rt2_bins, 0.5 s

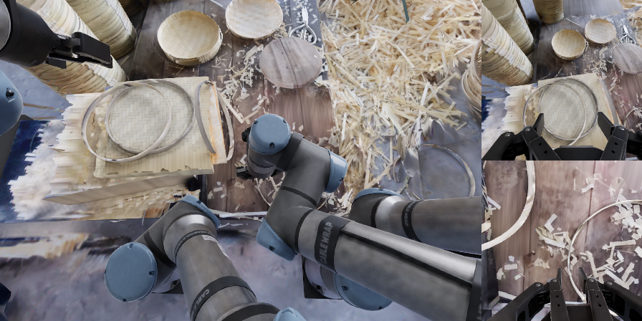R 261 -32 139, 0 1 -100, 13 -99 -1, 31. L 375 308 496, 48 -2 -88, -1 -100 2, 87. Camera 68 6 821, 34 3 -94, 3 -100 -2

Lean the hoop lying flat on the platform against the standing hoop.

0 128 128 124 128 128 128 162 128 128 128 128 128 128 1
